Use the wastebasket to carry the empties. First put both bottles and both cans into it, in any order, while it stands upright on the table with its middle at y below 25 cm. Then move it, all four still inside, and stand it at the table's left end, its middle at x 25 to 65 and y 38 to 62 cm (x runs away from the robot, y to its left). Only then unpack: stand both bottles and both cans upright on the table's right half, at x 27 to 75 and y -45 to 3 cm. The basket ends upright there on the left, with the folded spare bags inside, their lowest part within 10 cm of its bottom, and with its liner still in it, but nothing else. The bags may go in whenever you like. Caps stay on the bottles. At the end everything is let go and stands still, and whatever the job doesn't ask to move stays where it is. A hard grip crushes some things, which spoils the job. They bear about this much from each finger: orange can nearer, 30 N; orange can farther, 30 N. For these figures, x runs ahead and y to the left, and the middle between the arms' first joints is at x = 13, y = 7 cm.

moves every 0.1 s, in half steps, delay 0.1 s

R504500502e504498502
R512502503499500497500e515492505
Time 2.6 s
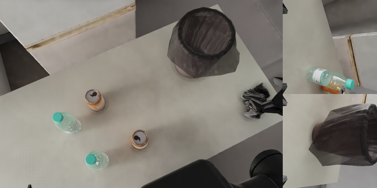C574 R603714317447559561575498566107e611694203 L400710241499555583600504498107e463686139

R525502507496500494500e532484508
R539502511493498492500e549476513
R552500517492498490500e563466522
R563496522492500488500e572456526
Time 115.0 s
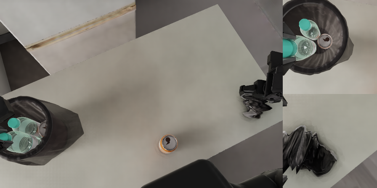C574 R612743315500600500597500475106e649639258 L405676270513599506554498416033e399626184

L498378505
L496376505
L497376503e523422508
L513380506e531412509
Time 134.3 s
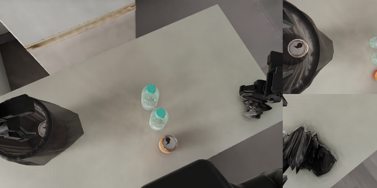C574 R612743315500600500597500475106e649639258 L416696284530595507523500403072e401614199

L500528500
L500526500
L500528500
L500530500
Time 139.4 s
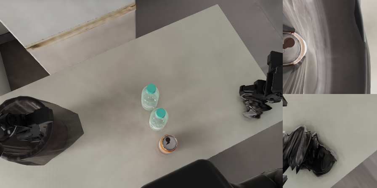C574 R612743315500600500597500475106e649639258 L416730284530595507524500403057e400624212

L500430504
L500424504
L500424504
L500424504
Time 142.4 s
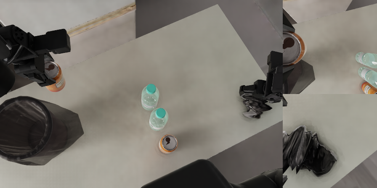C574 R612743315500600500597500475106e649639258 L439673319516599503513501401057e420599234

L658650582495526496500e573596629
L679650561497526488500e577608611
L684640539498524484500e576610589
L676622518497520481500e575602567
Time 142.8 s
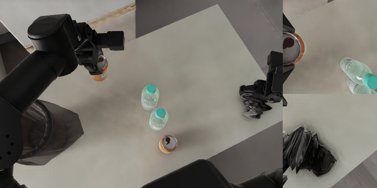C574 R612743315500600500597500475106e649639258 L475705335520598499493500400057e436619259

L656598504497516481500e566588547
L620572497498510486500e552568530
L575542494498506490500e532542517
L531516499e513518506
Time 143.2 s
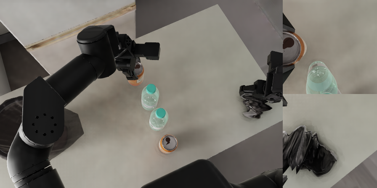C574 R612743315500600500597500475106e649639258 L498719335529595495486499401057e446632267

L507500503
L501498503
hold
hold
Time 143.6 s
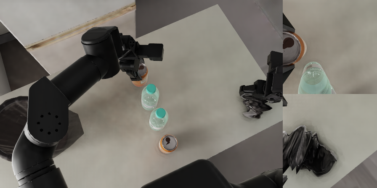C574 R612743315500600500597500475106e649639258 L500720335530595495485499401057e447635268

L502508501
L502518501
L503522499
L501522498
L498518499e493528497
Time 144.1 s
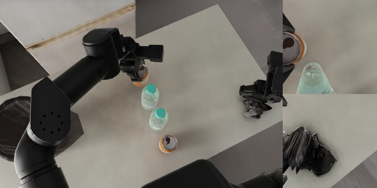C574 R612743315500600500597500475106e649639258 L501723335531595495485500401057e448636268

L498516499e491530496
L503514497
L503514499
L499512502
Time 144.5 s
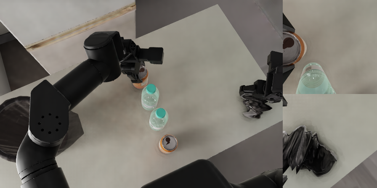C574 R612743315500600500597500475106e649639258 L500726335530595495485499401057e447641267

L499510502
L500510500e495522496
L500512500e495524496
L505510498
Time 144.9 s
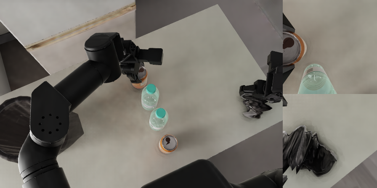C574 R612743315500600500597500475106e649639258 L500729335530595495485500401057e447643267

L503508499
L500508500
L500510500
L500510500e497520497
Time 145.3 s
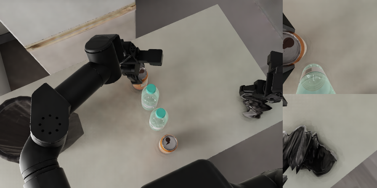C574 R612743315500600500597500475106e649639258 L500730335531595495485499401057e447645267

L500512500e497522497
L503510499
L500508500
hold
